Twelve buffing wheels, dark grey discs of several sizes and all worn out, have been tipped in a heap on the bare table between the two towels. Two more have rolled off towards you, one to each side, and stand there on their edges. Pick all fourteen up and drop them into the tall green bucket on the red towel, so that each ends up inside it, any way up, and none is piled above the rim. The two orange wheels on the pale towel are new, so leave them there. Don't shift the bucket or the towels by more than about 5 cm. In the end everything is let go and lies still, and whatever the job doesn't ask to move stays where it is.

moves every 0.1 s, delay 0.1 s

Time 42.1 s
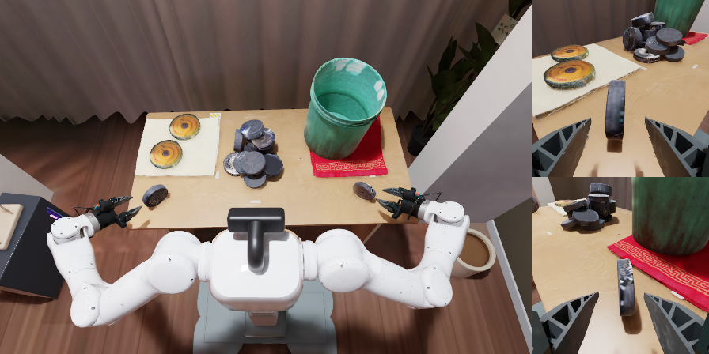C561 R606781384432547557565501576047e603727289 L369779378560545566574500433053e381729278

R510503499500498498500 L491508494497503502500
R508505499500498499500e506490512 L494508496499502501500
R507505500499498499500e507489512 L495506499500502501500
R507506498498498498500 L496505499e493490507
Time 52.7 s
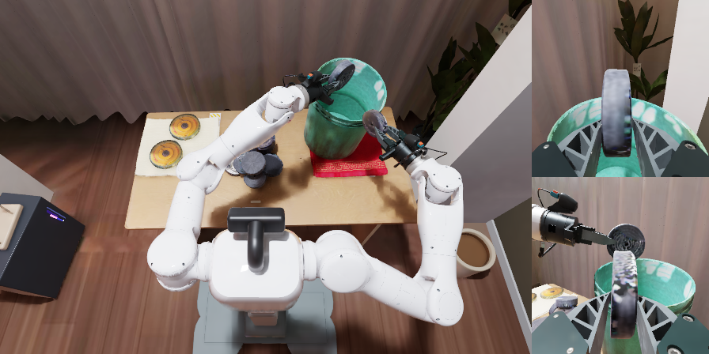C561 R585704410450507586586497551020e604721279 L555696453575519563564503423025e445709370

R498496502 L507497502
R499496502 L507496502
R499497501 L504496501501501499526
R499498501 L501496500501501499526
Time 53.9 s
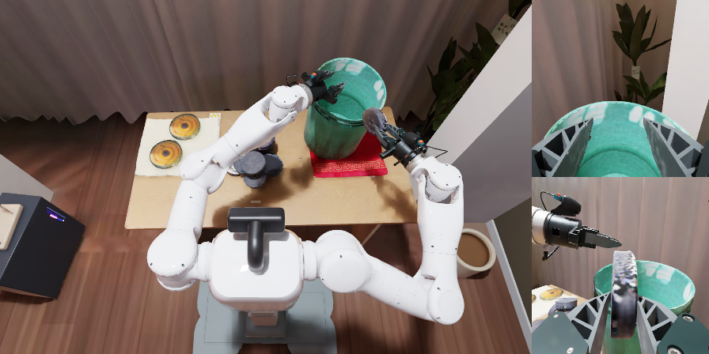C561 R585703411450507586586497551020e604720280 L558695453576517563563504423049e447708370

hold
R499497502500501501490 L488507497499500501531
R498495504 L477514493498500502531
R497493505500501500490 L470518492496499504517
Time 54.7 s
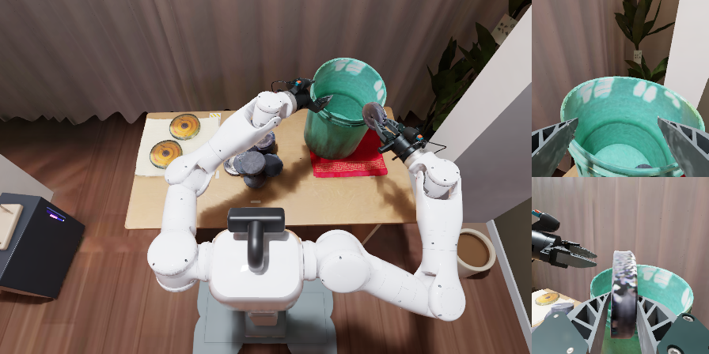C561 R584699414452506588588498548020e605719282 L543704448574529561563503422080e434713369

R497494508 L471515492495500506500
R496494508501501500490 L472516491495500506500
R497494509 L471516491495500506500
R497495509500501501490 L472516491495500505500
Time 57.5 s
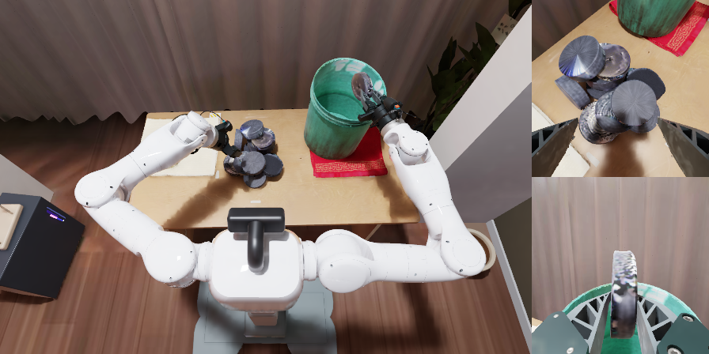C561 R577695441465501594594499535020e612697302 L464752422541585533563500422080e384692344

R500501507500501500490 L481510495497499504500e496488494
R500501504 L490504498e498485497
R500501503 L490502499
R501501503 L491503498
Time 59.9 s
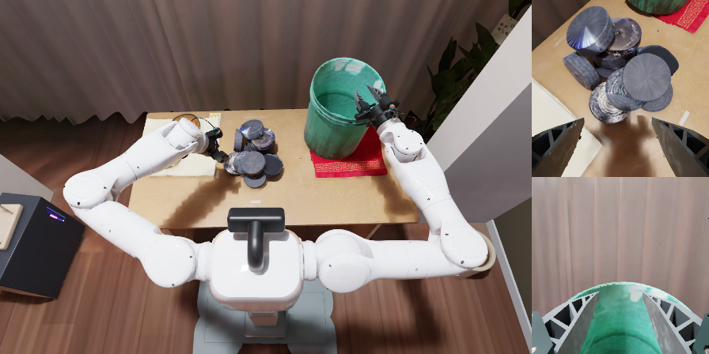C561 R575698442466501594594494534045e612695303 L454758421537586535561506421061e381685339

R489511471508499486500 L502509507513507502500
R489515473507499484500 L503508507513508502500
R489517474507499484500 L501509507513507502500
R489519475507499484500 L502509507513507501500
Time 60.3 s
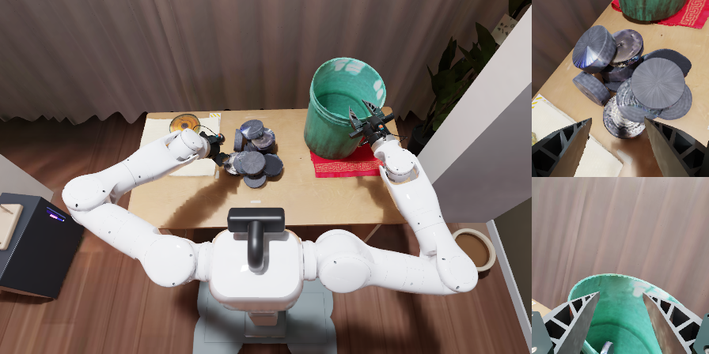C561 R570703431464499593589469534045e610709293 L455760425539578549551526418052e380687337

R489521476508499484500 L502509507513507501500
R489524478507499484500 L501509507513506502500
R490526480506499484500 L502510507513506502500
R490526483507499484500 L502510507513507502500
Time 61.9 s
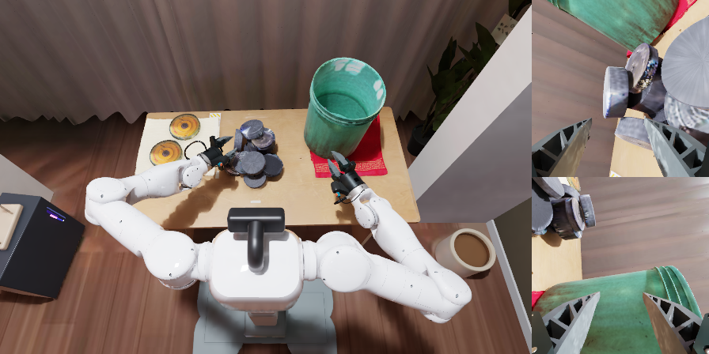C561 R553750409455506589508401510045e607715282 L463768441563526573515588456052e384701344

R497509498502499494500 L500505502504502501500
R498507499501500497500 L501504503
R497508499502500497500 L502503504502501501500
R497509498 L503503504
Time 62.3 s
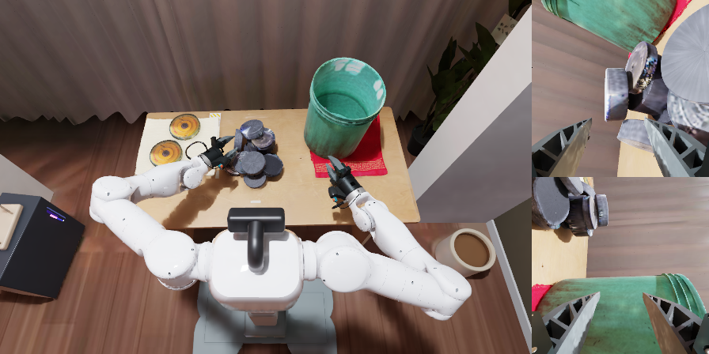C561 R552754408454507589502400509045e607714284 L463769442564524573513590459052e386702346

R498506499501500498500 L502503504502501500500
R498505500501500497500 L502502503
R498505500 L501502503501500500500
R498505499502500498500 L501501504502501500500
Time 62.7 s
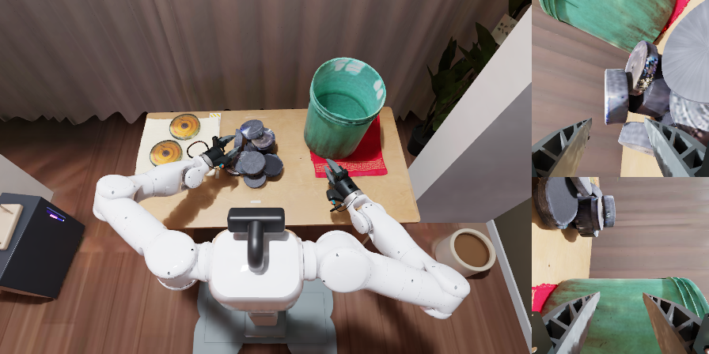C561 R551757407454508589499400508045e607715285 L464770443565522573512591461052e387704347

R499505499 L501502503
R500502500 L500502502
hold
R500498501
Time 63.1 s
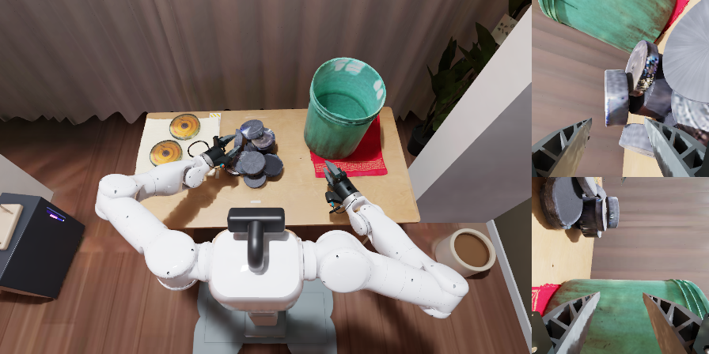C561 R551759407454507588497400507045e607716285 L465770444566521572512592462052e388704348

R500498501
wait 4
L505502507501501500500
L511503515503502500500
L509502510
L508503508
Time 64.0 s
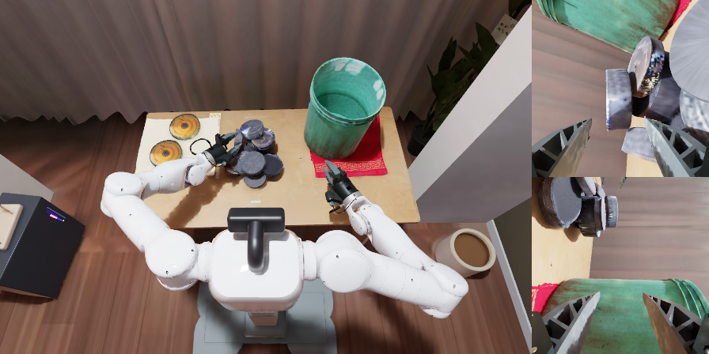C561 R551759407454507589497400506045e607716285 L467771447567519572512593464052e391706351

L508504510501501500500
L510503510
L506503506
L505501505
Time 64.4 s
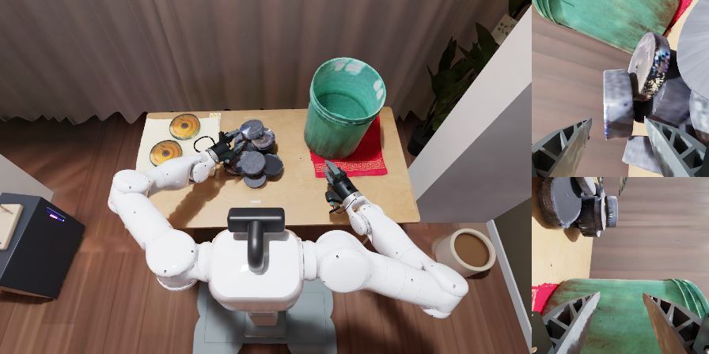C561 R551759407454507589497400506045e607716285 L470772451567518572511593466052e395708354

L505502505
L506502505
L506502505
L504501504
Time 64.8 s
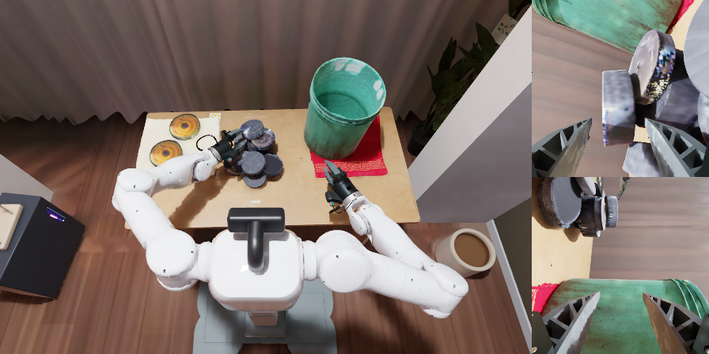C561 R551759407454507589497400506045e607716285 L472772453567518572511593466052e397709355

L503501503500501500460
L503501502500501500460
L502501502500500500463
L501501500500500500467
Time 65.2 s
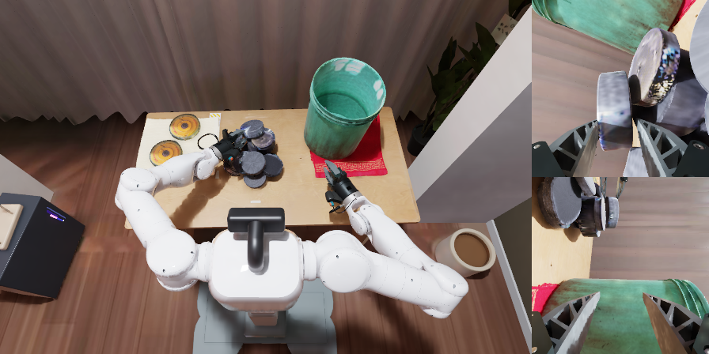C561 R551759407454507589497400506045e607716285 L474773454568518571511593466033e399709356

L500501500500500500467
L500500500500500500467
hold
hold
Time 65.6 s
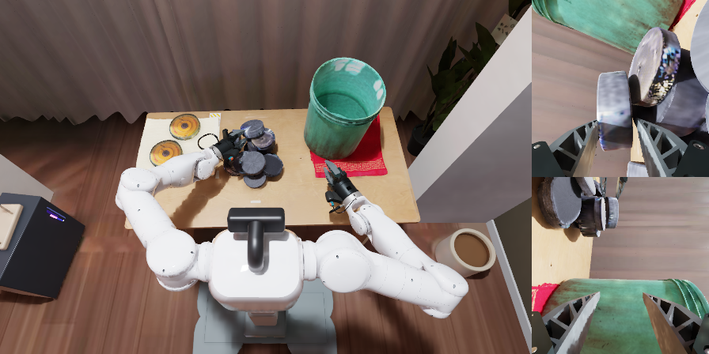C561 R551759407454507589497400506045e607716285 L474773454568518571511593466033e399710356

hold
hold
hold
hold
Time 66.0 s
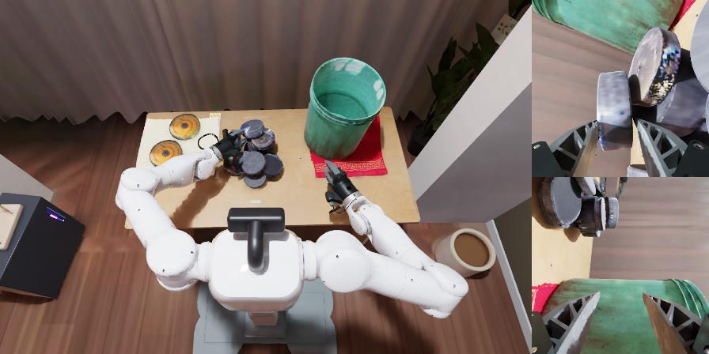C561 R551759407454507589497400506045e607716285 L474773454568518571511593466033e399709356

L503489500
L506478500
L514462502502500499490
L520453504503500497490
L526448504505500495490
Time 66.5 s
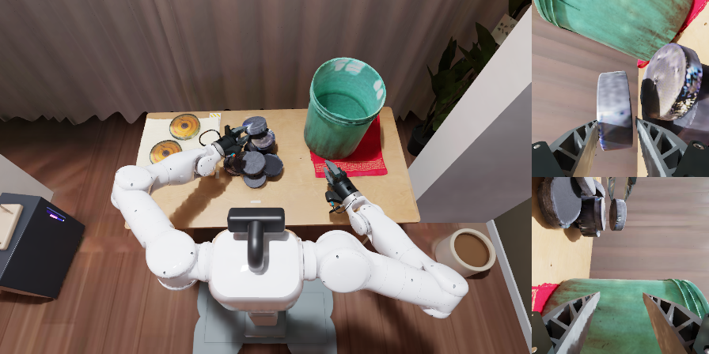C561 R551759407454507589497400506045e607716285 L478764454568518571511593466033e397705356

L527448505507499494490
L530448504507499493490e502499502
L532448503507500493490e504501503
L531449502507500493490
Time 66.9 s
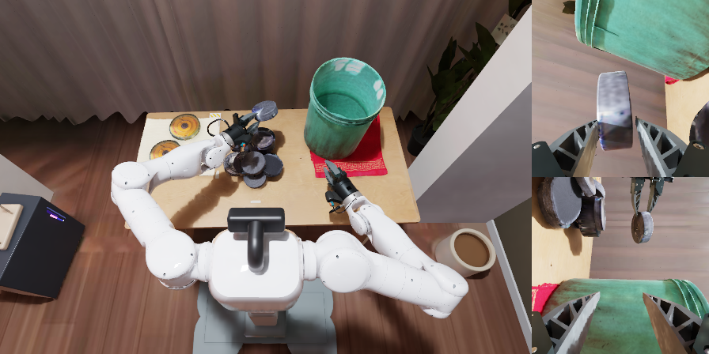C561 R551759407454507589497400506045e607716285 L489744456568507573519595474033e398702357

L531451502506500495490
L533449502504500497490
L533449503503501498490
L535450502501502500490
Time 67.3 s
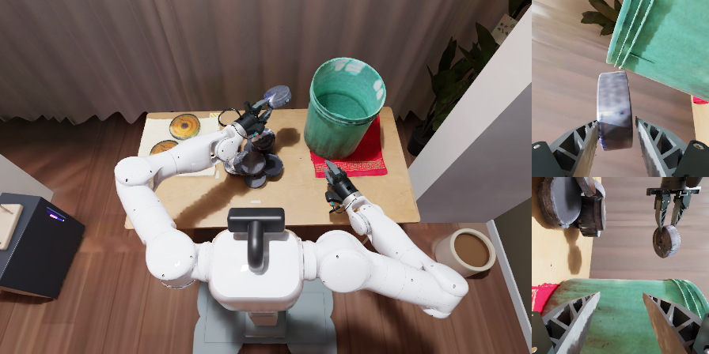C561 R551759407454507589497400506045e607716285 L502725456568499573524595479033e402699360

L535452503499502502490e515485509
L538451502497503504490e519482510
L539453504495503505490
L537459504496503505490
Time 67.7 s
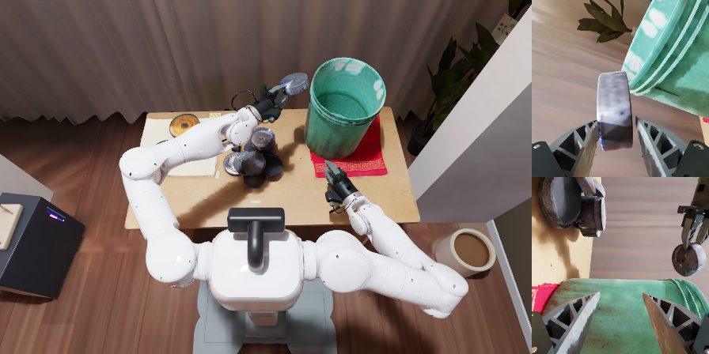C561 R551759407454507589497400506045e607716285 L517709457571507571518594473033e409692364

L534466503497503505490
L530476503496502506490
L530479504496502506490
L531483503496502505490
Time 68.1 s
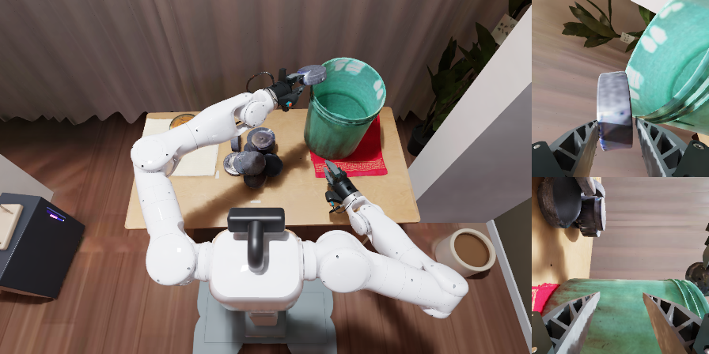C561 R551759407454507589497400506045e607716285 L531699458572519566508593465033e420683368

L531486503496502505490
L529491503496501504490
L525493503497501503490e528499503
L520496503498501503490e524502502
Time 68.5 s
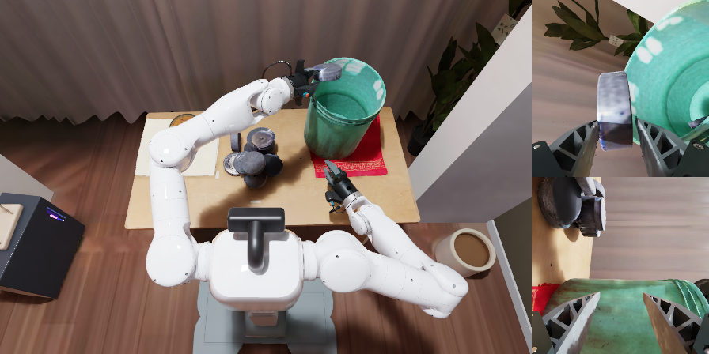C561 R551759407454507589497400506045e607716285 L544696458572530562498591458033e433679369

L511497503
L509499502
L509500502499500500490
L510500501
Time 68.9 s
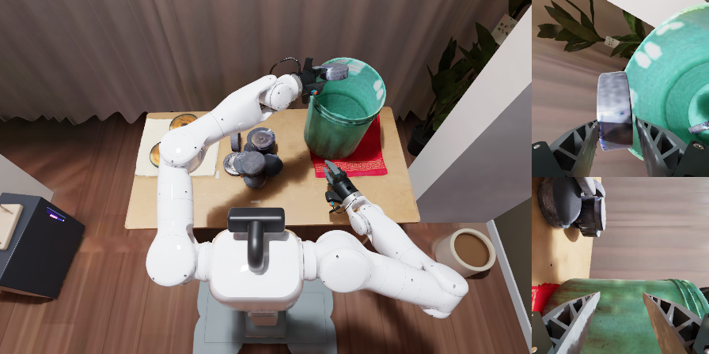C561 R551759407454507589497400506045e607716285 L548696458572532561497590456033e439679370

L508499502499500500490
L507500502
L507499501500500500490
L507500501500501501490
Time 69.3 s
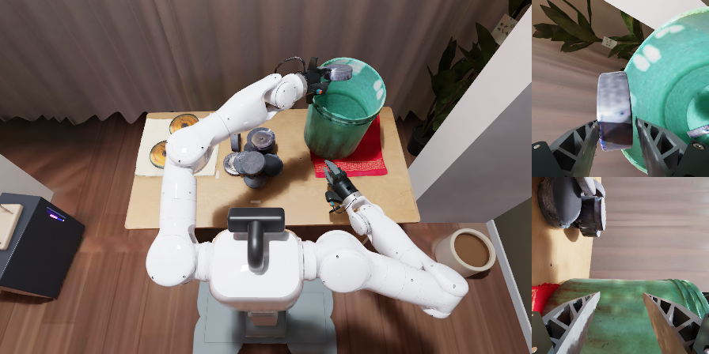C561 R551759407454507589497400506045e607716285 L552697459572534561496589455033e443679370

L506500501
L502499502500500500526
L500498502500499500526
L499498502500499500521
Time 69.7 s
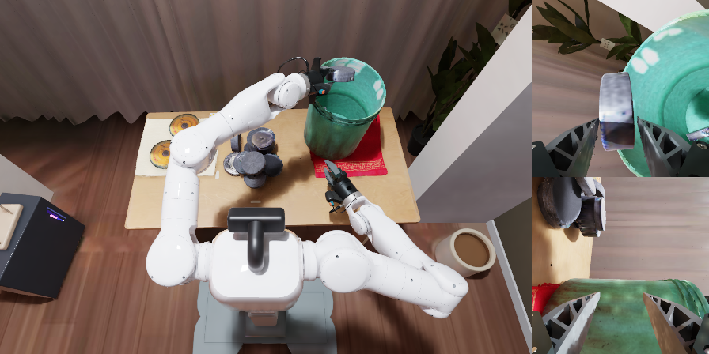C561 R551759407454507589497400506045e607716285 L554697459572535560495589455046e446679370

hold
hold
hold
hold
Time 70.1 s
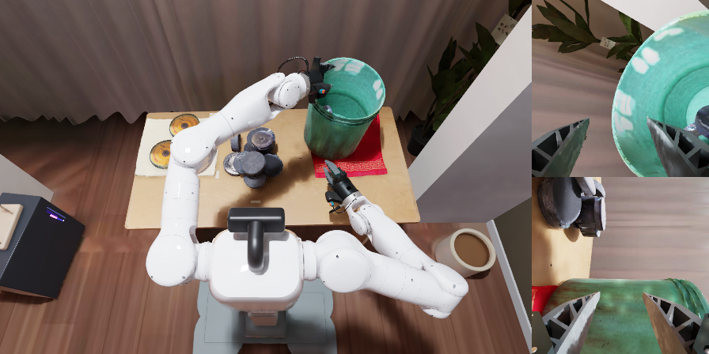C561 R551759407454507589497400506045e607716285 L554697459572535560495589455058e446679370

hold
hold
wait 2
R494503499500500499507 L488503495498499499500
R487505498500500498507 L475507490496498499500
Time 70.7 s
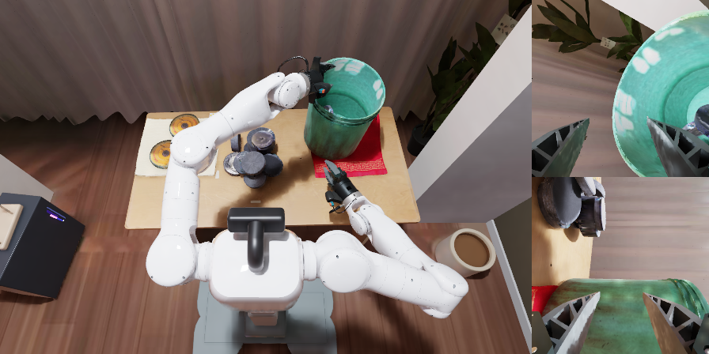C561 R550759407454507589497400506046e607716285 L553697458572535560495589454058e444679370

R482506498499500497500 L468509489494495500500
R481506499499501497500 L470510487492494499500
R481505500 L473510486491494499500
R481506501500500498500 L471512488491494499500
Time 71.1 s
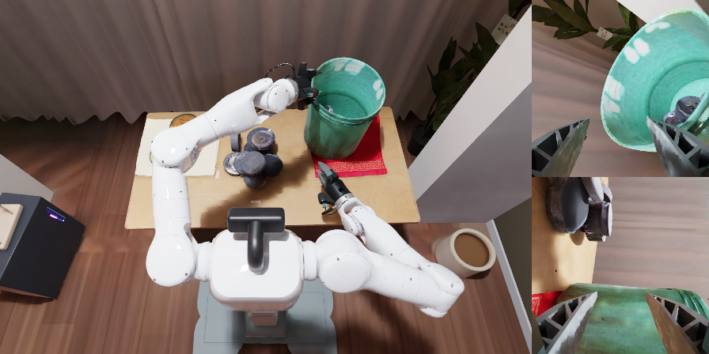C561 R543762406456510589492401507051e606720286 L539701454567541562501583444058e431679369

R482506502500501497500 L472514487491494499500
R482505501 L471515488491494499500
R481505501500500498500 L472515488491494499500
R482506502500501497500 L472516489491493499500e478513496
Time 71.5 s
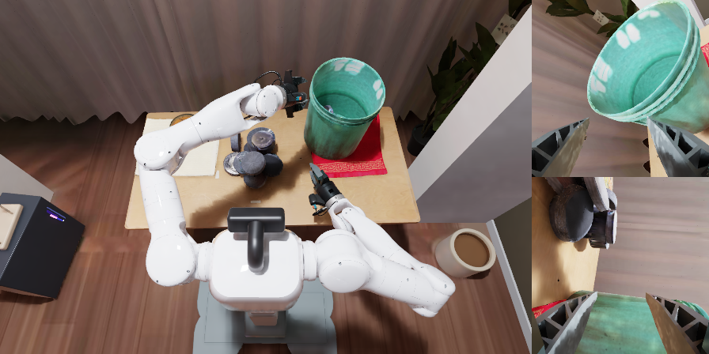C561 R536765406457512589489401507051e603726287 L529706449562548562507576435058e422680368

R482505502 L473517488491493499500e479514495
R481506502500501499500 L474519488490494499500
R482507502500501498500 L473518489491494499500
R482506502499500498500 L473518489491493499500
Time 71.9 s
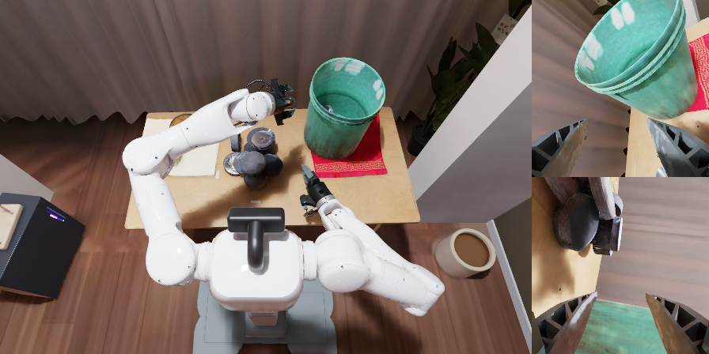C561 R529767407459513590485401507051e600732288 L518712445557555561515566426058e414684366

R482506502499501497500 L473519489491493499500
R482505502 L474520489491494499500
R481506500500500499500 L473520489491494499500
R483507501500501497500 L473520489491493499500
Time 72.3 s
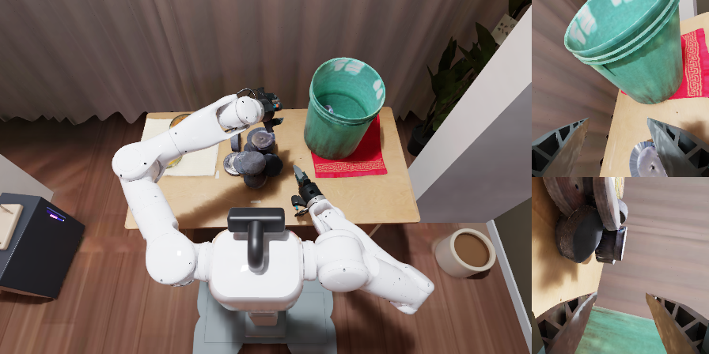C561 R522770408460515590481402508051e596738290 L507720440552563558523555420058e406687363

R482508501 L474520489491493499500
R481507500500501498500 L474521489491493499500e484500490
R482508499 L474521489491493499500e484498489
R482507499499500498500 L473520490491494500500
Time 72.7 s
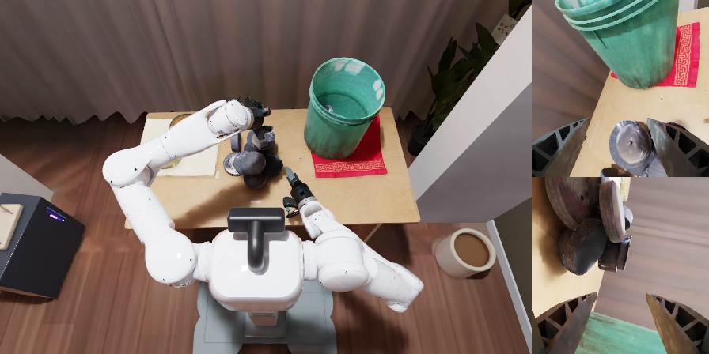C561 R514773408462516591477403508051e591744292 L495729435547570554534542416058e399690358

R482507499499501497500 L473520490491494499500
R482506499 L473521489491493499500
R481507498500500498500 L473521489491493499500e486498488
R483508498499501497500 L474521489491493499500e487494488
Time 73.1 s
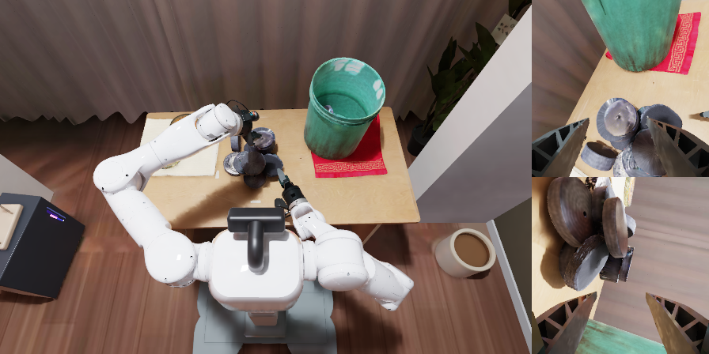C561 R506776407463518591473404508051e586749293 L485737431543576548542530414058e393691354

R482507498499501498500 L472519491491493500500
R481507497500501498500 L473519489491493500500
R482508497500501498500 L473520489491493499500
R481508497499500498500 L473522488491494499500
